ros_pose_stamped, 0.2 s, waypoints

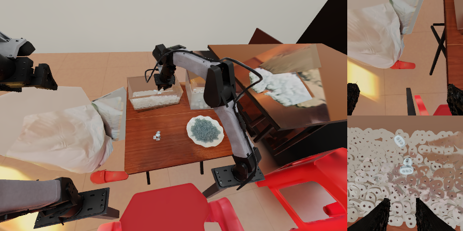R 491 -49 93, 30 16 -94, 14 -98 -13, 30. L 273 348 306, 44 -2 -90, -3 -100 1, 94. Camera -104 28 577, 62 -17 -77, -19 -98 7
right_pose: {position: {x: 0.4909, y: -0.0488, z: 0.0932}, orientation: {x: -0.983, y: -0.061, z: -0.155, w: 0.073}}
right_gripper: {position: 0.0300}
left_pose: {position: {x: 0.2731, y: 0.3476, z: 0.3058}, orientation: {x: 0.974, y: -0.014, z: 0.225, w: 0.008}}
left_gripper: {position: 0.0940}

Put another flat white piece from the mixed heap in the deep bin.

right_pose: {position: {x: 0.4516, y: -0.0355, z: 0.1434}, orientation: {x: -0.977, y: -0.140, z: -0.150, w: 0.064}}
right_gripper: {position: 0.0296}
left_pose: {position: {x: 0.2729, y: 0.3475, z: 0.3059}, orientation: {x: 0.974, y: -0.014, z: 0.225, w: 0.008}}
